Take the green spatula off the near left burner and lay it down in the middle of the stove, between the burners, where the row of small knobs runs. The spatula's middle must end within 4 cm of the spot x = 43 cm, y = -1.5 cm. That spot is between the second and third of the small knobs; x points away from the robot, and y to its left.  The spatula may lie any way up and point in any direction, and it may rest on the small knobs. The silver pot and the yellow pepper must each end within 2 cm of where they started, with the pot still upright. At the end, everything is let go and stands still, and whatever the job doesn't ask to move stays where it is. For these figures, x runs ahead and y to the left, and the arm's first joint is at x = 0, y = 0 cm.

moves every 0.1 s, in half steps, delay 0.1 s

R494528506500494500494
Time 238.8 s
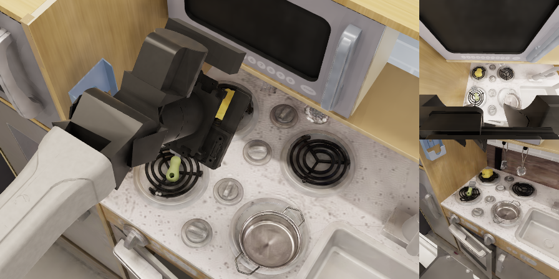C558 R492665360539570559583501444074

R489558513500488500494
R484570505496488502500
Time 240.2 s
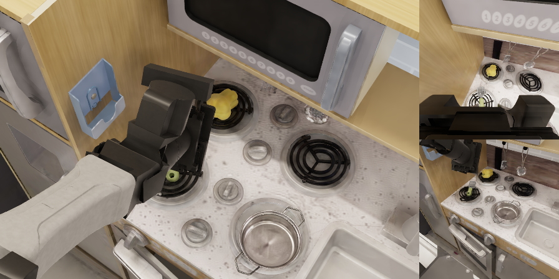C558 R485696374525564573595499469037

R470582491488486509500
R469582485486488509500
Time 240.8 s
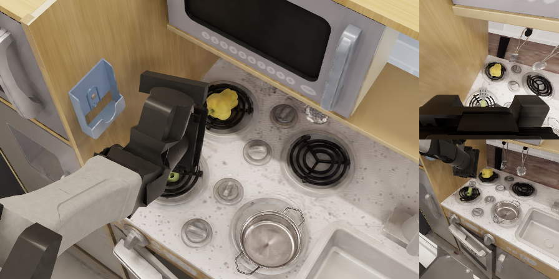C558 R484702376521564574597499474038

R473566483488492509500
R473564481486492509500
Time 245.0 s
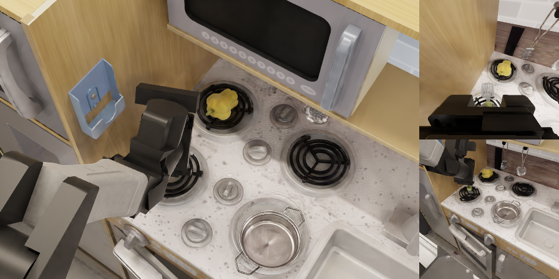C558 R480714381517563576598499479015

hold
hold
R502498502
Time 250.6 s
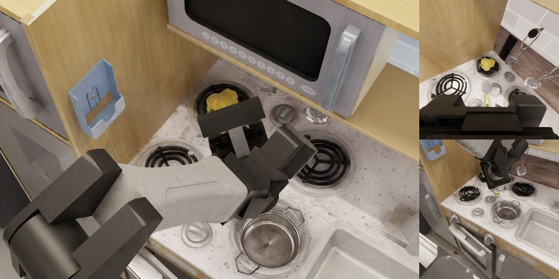C558 R509709370493564577595481524034

R498488502
R498494502
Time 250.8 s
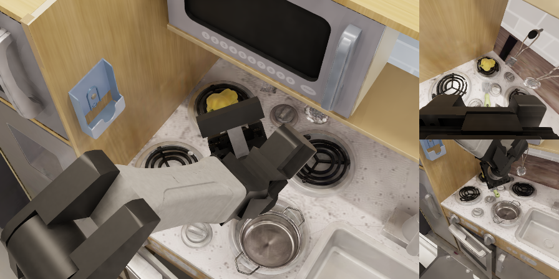C558 R509707371494563577595479524034

hold
hold
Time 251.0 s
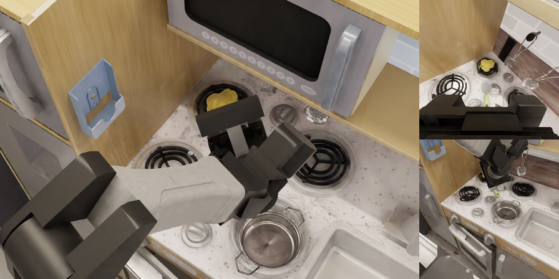C558 R509707371494563578595479524034

hold
hold
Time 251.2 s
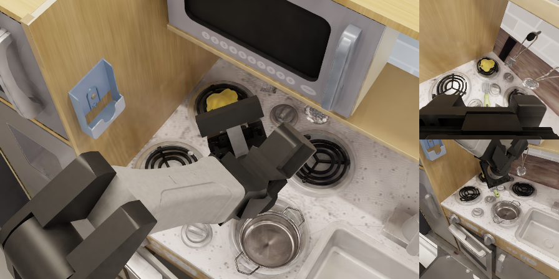C558 R509707371494563578595479524034

hold
hold
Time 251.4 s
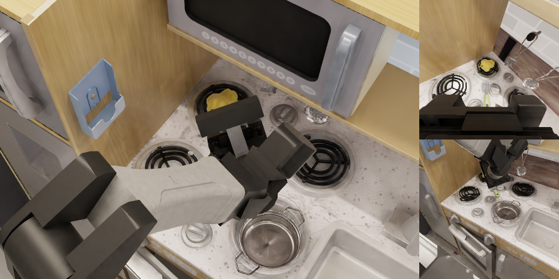C558 R509707371494563577595479524034

hold
hold
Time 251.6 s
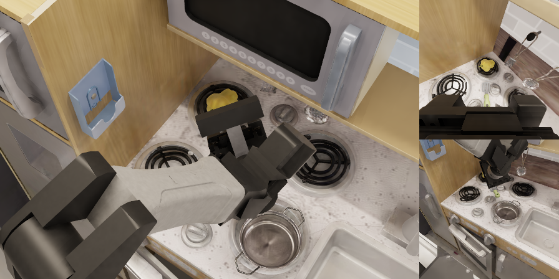C558 R509707371494563577595479524034

hold
hold
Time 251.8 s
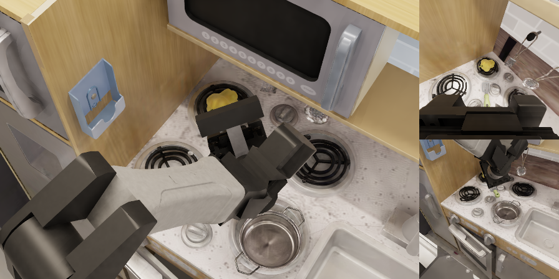C558 R509707371494563577595479524034

hold
hold
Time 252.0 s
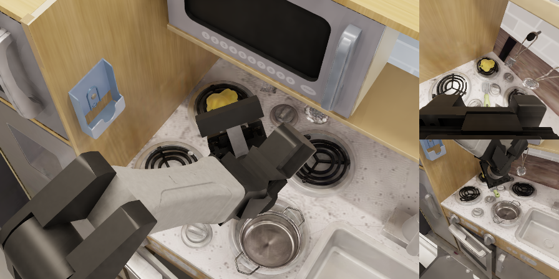C558 R509707371494563577595479524034

hold
hold
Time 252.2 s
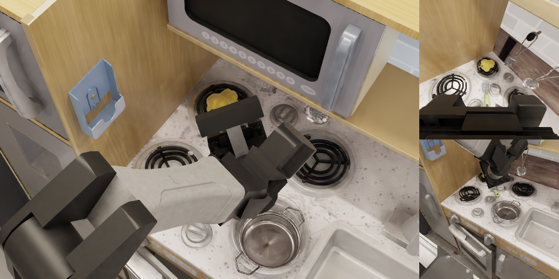C558 R509707371494563577595479524034

done
